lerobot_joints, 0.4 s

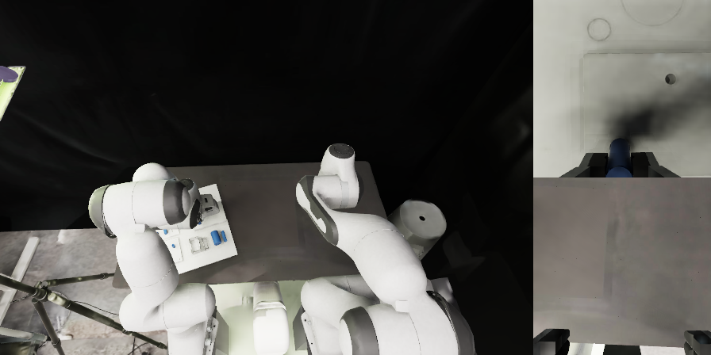R joints 0 -39 0 -159 -1 120 44, 331 -251 311, 1 -1 -100, 2 -100 1, 78. L joints 4 16 -3 -152 5 169 26, 411 253 50, 0 0 -100, 27 -96 0, 16. Camera -178 -7 1208, 57 -4 -82, -6 -100 1
{"right_j1.pos": 0.1, "right_j2.pos": -38.8, "right_j3.pos": -0.2, "right_j4.pos": -158.6, "right_j5.pos": -0.6, "right_j6.pos": 120.2, "right_j7.pos": 44.4, "right_grip.pos": 100, "left_j1.pos": 3.9, "left_j2.pos": 16.4, "left_j3.pos": -2.6, "left_j4.pos": -152.5, "left_j5.pos": 5.2, "left_j6.pos": 168.7, "left_j7.pos": 25.6, "left_grip.pos": 20}

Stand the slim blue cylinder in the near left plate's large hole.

{"right_j1.pos": 0.1, "right_j2.pos": -38.8, "right_j3.pos": -0.2, "right_j4.pos": -158.6, "right_j5.pos": -0.6, "right_j6.pos": 120.2, "right_j7.pos": 44.4, "right_grip.pos": 100, "left_j1.pos": 3.9, "left_j2.pos": 16.4, "left_j3.pos": -2.6, "left_j4.pos": -152.5, "left_j5.pos": 5.2, "left_j6.pos": 168.7, "left_j7.pos": 25.6, "left_grip.pos": 11}
